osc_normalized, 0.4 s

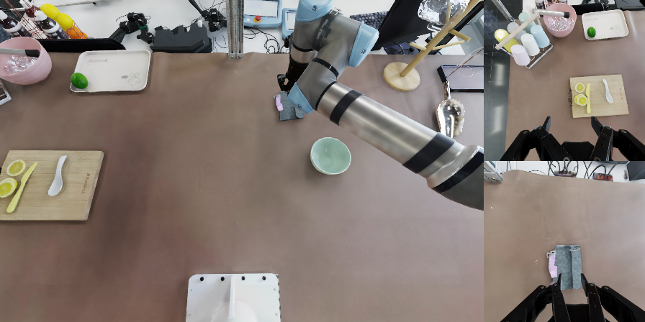R 720 -223 77, 0 -10 -99, 1 -99 10, 44. L 383 831 287, 14 1 -99, -7 -100 -2, 87. Camera 227 -18 689, 35 -1 -94, -1 -100 1

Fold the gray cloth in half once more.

[-0.001, -0.028, -0.076, 0.000, 0.001, 0.017, 0.18, 0.000, 0.000, 0.000, 0.000, 0.000, 0.000, -0.99]
